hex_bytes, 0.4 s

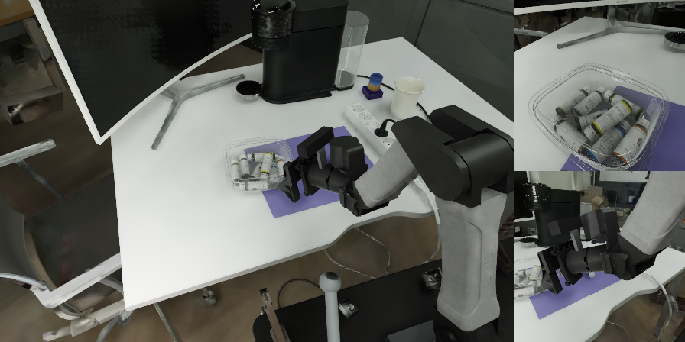R 79 662 575, -67 37 65, 70 2 71, 73. Camera 719, -1 74 67, 100 1 0

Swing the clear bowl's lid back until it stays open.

95D7FF80979194382E020
